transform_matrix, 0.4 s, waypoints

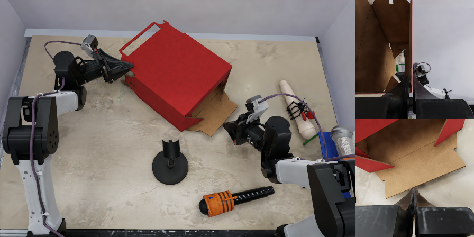R 363 -174 44, 74 57 -36, 50 -82 -29, 0. L 530 147 126, 49 -87 -1, 2 0 100, 2. Camera 13 10 862, 41 -3 -91, 0 -100 3
right matrix: 0.457 0.496 0.739 0.363 -0.035 -0.820 0.572 -0.174 0.889 -0.287 -0.357 0.044; gripper: 0.000
left matrix: 0.871 0.019 0.490 0.530 0.490 0.000 -0.872 0.147 -0.017 1.000 -0.010 0.126; gripper: 0.002

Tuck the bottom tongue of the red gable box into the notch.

right matrix: 0.429 0.464 0.775 0.345 -0.040 -0.847 0.530 -0.178 0.903 -0.258 -0.345 0.039
left matrix: 0.872 0.019 0.489 0.530 0.489 0.000 -0.872 0.146 -0.016 1.000 -0.009 0.127; gripper: 0.000
